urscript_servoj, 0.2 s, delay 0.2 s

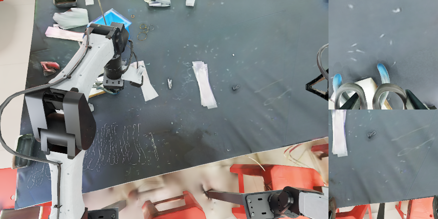R joints -12 77 98 -84 -7 -10, 274 -347 312, 46 3 -89, 0 -100 -3, 98. L joints -15 138 125 -78 -7 79, 455 208 63, 1 12 -99, -100 6 0, 41. Camera 93 88 655, 39 -8 -92, -9 -99 5
servoj([-0.2137, 1.3427, 1.7032, -1.4695, -0.1245, -0.1781]) # right
rq_move(0) # right
servoj([-0.2603, 2.4146, 2.1820, -1.3541, -0.1152, 1.3704]) # left
rq_move(149) # left

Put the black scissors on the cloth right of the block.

servoj([-0.3126, 2.4497, 2.2327, -1.3145, 0.0614, 1.6080]) # left
rq_move(167) # left
